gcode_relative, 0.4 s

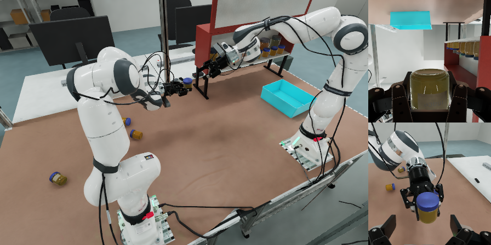R 476 -28 379, 19 87 -47, 98 -21 -1, 88. L 498 39 298, 3 -98 -18, 100 3 0, 53. Camera -399 491 950, 66 -31 -69, -42 -91 1

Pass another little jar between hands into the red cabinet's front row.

T1 G91 G1 X0.0 Y0.0 Z0.0 A0.0 B0.0 C0.0 S87.9
T2 G91 G1 X-0.3 Y-0.3 Z0.1 A0.0 B0.0 C0.0 S11.8
